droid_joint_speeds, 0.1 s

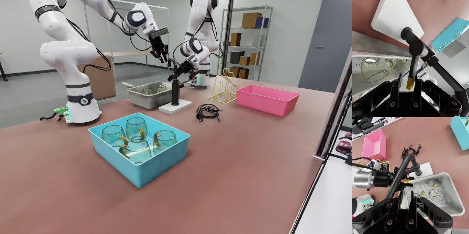R joints 16 -31 70 -135 13 137 88, 63 4 289, 36 20 -91, -10 -96 -24, 28. L joints -28 0 -41 -154 -134 137 16, 114 12 178, -17 -87 -46, 72 -42 55, 36. Camera 990 -823 429, -64 65 -40, 71 70 1

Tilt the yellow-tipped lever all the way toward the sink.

[0.00, 0.00, 0.00, 0.00, 0.00, 0.00, 0.00, 0.68, 0.01, 0.00, 0.01, -0.01, 0.04, -0.02, -0.04, 0.59]
